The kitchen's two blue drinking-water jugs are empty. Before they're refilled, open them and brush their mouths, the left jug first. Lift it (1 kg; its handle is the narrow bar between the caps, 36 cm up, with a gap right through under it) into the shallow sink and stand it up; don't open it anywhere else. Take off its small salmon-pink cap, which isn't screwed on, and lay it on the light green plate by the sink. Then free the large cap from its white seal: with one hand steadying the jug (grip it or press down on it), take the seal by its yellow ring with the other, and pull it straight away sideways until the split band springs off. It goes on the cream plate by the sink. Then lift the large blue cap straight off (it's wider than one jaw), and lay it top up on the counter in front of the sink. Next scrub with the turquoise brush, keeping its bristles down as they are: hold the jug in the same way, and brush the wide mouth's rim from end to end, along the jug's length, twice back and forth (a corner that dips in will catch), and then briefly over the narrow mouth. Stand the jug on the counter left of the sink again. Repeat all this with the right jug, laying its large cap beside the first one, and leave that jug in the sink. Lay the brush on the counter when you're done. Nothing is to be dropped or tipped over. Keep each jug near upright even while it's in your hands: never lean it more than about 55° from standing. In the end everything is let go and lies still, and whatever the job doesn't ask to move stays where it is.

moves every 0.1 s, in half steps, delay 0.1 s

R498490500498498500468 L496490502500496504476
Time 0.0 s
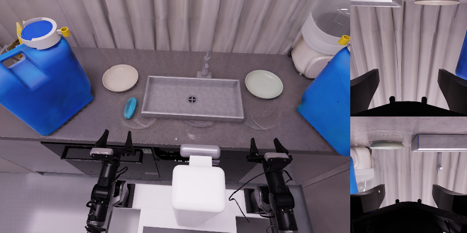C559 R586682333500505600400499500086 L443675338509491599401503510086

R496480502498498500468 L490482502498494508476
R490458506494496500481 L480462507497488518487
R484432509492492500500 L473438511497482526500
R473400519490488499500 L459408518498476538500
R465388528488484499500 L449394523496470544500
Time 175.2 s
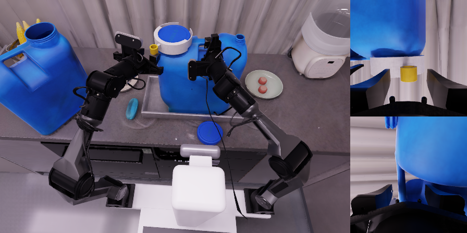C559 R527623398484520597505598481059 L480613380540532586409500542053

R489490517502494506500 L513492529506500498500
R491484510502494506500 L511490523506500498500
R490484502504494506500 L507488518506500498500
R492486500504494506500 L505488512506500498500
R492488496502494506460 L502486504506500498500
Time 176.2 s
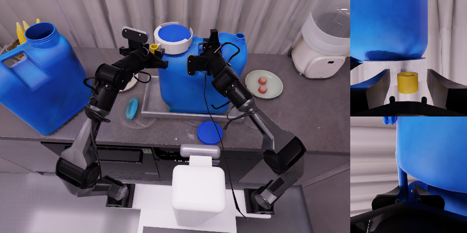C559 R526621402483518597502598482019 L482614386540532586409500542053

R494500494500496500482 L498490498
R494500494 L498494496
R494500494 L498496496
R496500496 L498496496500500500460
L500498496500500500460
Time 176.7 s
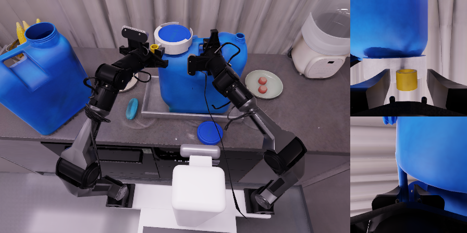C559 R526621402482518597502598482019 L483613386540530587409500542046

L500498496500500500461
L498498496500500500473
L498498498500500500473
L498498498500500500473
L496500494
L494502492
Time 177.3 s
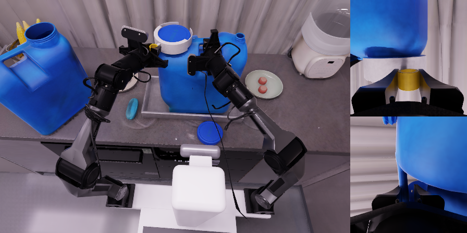C559 R526621402482518597502598482019 L482613386540530587409500542028

L487504485
L481504479
L473506471
R508500504 L466506464
R512502505 L462506456498502502490
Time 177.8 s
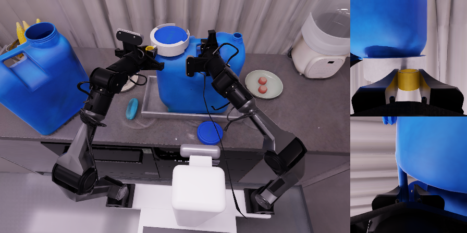C559 R523621400478517596504599483019 L478613381540529587409501541028

R516504507498508502490 L458506452
R518504507496508502490 L451508450
R520506507496508502490 L449508446
R518504507496508502490 L455508446
R512502505 L455508448496500502490
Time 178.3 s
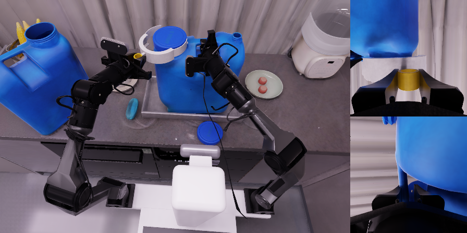C559 R525621401480518596502598482019 L468613371539529587409500541028

L464510454
L470512463494502498490
L483514475494504496490
R498500496 L491518486494506494490
R496500496 L496524498492506496490
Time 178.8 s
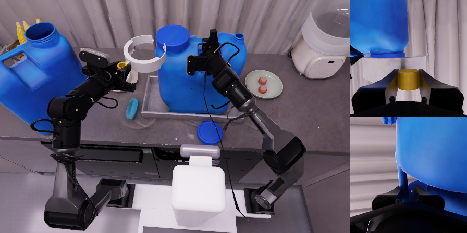C559 R526621402482518597502598482019 L460610361537528589408497539028

R496500496 L504524500490508497490
R498500496 L510522505490508497490
R498500496 L515522511490508495490
L515522513490508495490
L515522515490508495490
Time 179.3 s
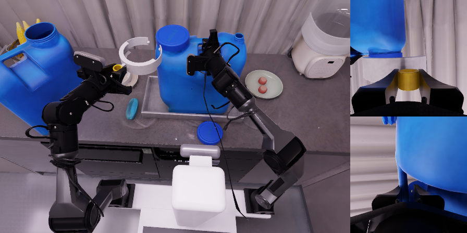C559 R526621401482518597502598482019 L457610359536527589408497538028

L517522515490508495490
L517522515490506495490
L513522515492506494490
L509520516492504496490
L505512512494502498490
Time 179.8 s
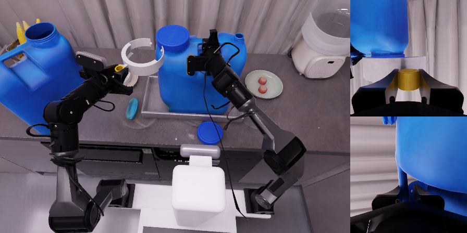C559 R526621401482518597502598482019 L459612359539529588409499541028

L502506506
hold
L500496498
L498496498
L498496498
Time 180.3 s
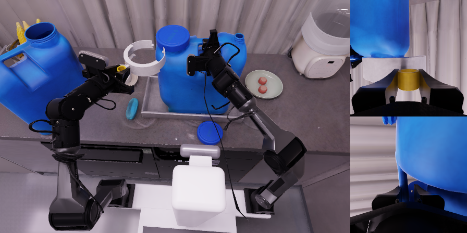C559 R526621401482518597502598482019 L459614361539531587409500541028

L500496498
L500496498
L500496498
L500496498
L500496498
L500496498
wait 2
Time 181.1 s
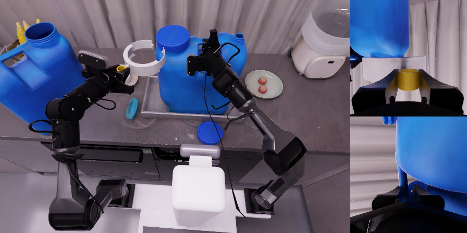C559 R526621401482518597502598482019 L459613361539531587409500541028

hold
hold
R498500502502500500540 L490502506502494498490
R498500502500500500540 L479504515502488498490
R498498502502498500536 L456514536502476494490
R496488502504496502517 L433524555502464494490
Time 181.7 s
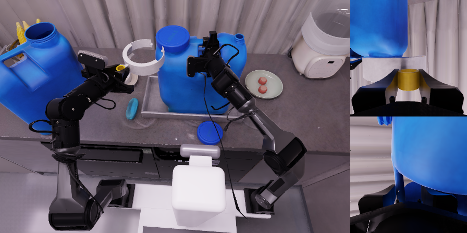C559 R526623401483520596503598480058 L457613362536530588407501538028

R494488502504496502500 L410542579502452492490
R496488502504498502500 L395554593502444494490
R498488492 L389574606500444496490
R499488482 L391584608502446500490
R502488462 L403596605502456504490
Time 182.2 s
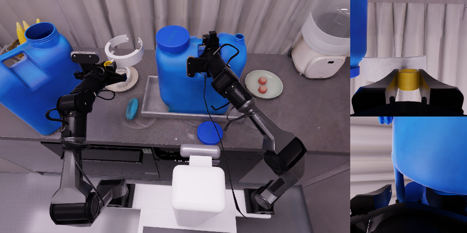C559 R526623401483520596503598480062 L441624377510531595401506508028

R503486442 L415600600504464508490
R508480418502498500500 L429606594505474514490
R515478401 L440608587505482516490
R523478393 L450610581507494520490
R527480393 L458610576509504520490
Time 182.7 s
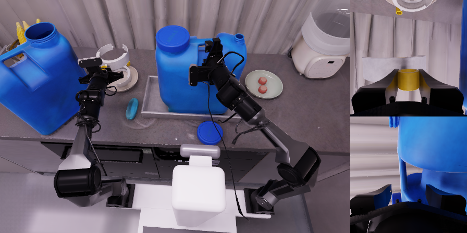C559 R527618384479519596503598481062 L425653400487535593401503484028

R528486411 L469598564511514517490
R521496449500506498500 L486558539511516511490
R518500461498506496500 L496554532510524509490
R513506471498506496500 L505552522510530505490
R511508473498506494500 L511562515508532502490
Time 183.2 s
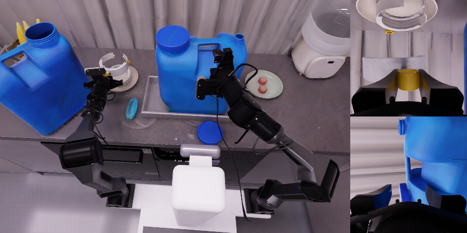C559 R531614370479518596500598482062 L419673410491533594400499491028

R505510488500506494500 L512546503506528498490
R502512498500506494500 L512524495506524498490
R500514506500506494500 L514496493506516500490
R500514508500506492500 L514482491506510502490
R500514508500506492500 L511478489506506502490
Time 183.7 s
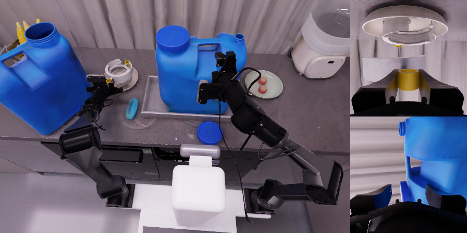C559 R531613366479518596499598482062 L419685412505533594400502504028

R500514508500506492500 L509476490506504502490
R498512506500504494500 L507476490506502502490
R496512506 L507478490504502504490
R494510504 L505478490504502504490
R494508504 L504478494
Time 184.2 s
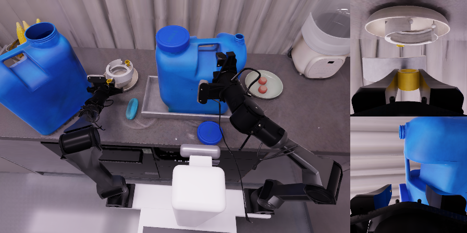C559 R532614367482518597502598482062 L419684412506532595400501506028

R498504502 L504486496
L502494498
hold
hold
hold
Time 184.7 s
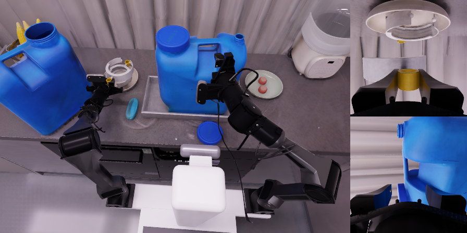C559 R532615367482518597502598482062 L420682411506531595400500506028

L502508502
L502514502
L500526506
L501538512
L501552514
L501560516
L501556514
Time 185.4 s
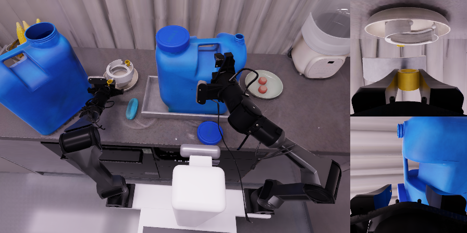C559 R532615367482518597502598482062 L419688412506531595400501506028

L501550512
L502538510
L502528508
L502518506
L504512504
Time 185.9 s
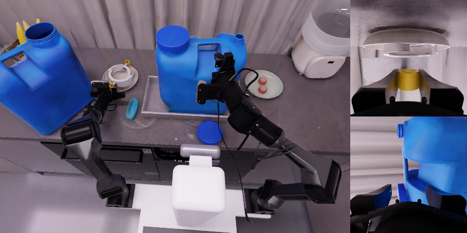C559 R532615367482518597502598482062 L419695414505532595400501505028

L504508502
L504506502
R496496502498498506460 L504504502502502500525
R494492504497496514460 L504504504502502500525
R487488511494492530460 L504504504502502500521
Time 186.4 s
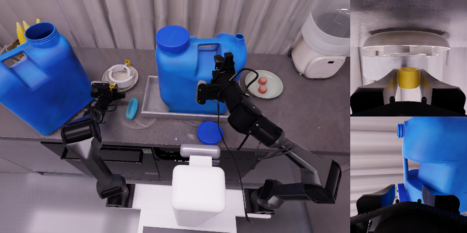C559 R532615367482519596502598481039 L419695414506531595400501506039

R481482517490490547471 L502508502
R471472525485486567484 L502502498
R463468530482484581500 L500494496
R458464536477482593500 L501480490
R454462538473482601500 L501466486
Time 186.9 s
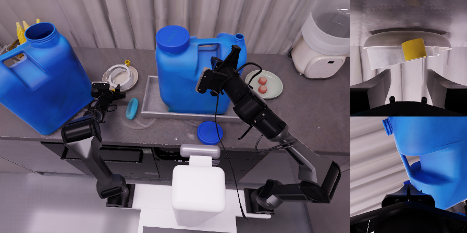C559 R528612373470519593463588470000 L420695414507530595400501507051

R456462542471482606500 L501446476498502500500
R456462546469484610500 L498434468
R462462548471486606500 L500418466498498500460
R466460548471488604500 L502406470500494502460
R474458541477490593500 L511390479504490504462
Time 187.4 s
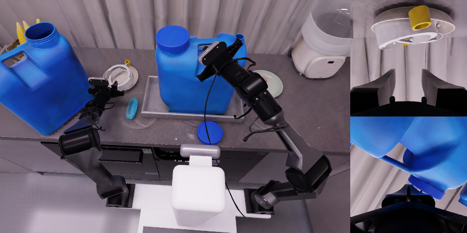C559 R522612384456518588421540453000 L422681409509529595400501509018

R480454535482492583500 L521374489508486504481
R487452523491492567500 L538360498514484503500
R491448512497494554500 L550354501516484501500
R494446502504494540500 L564356497514488499500
R496444494507496530500 L574360490512490497500
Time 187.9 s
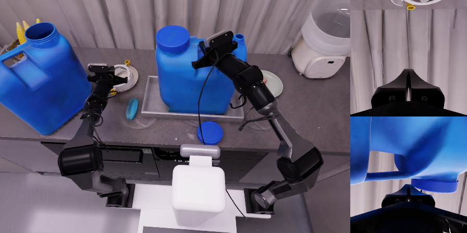C559 R520613391452516586414508450000 L431656408504519598400499504000

R498444492509496524500 L581366478508498498500
R498444490509496524500 L585370470506502496500
R498444490511496521500 L588376460504510498500
R498446490511496521500 L592382455502518500500
R500454490509496518500 L594394449502524502500
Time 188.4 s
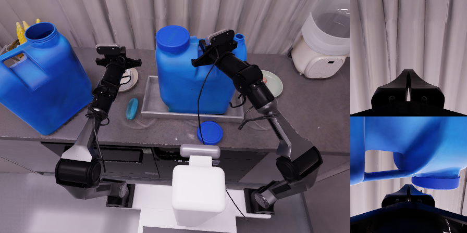C559 R520611391451512586413503450000 L453625403510510599401504510000

R500466492507498514500 L595404447502528504500
R502480494504498508500 L582420452502526506500
R502488494 L570434458504524508500
R504494494 L549454470502518506500
R502498496 L535468480502514506500
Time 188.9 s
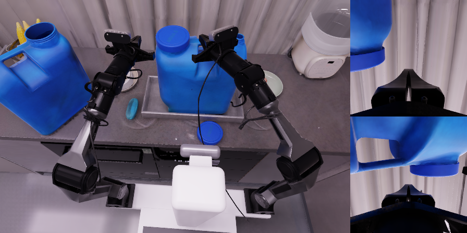C559 R520606391449506586414499449000 L469610394527508596404504527000

L518484491502506506500
R500508502 L508492498
R498508502 L502496502
R498508502 L498496502
R500506502 L496496502
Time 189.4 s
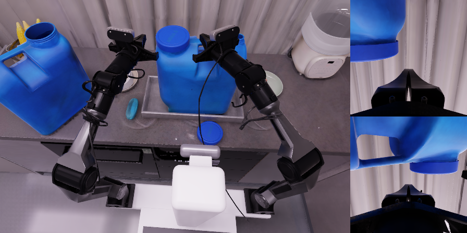C559 R520606390449506586414499449000 L473607392532507594405503532000

R500506502 L496496504
R500504502 L496496502
L498498502
L500502504
L500504504
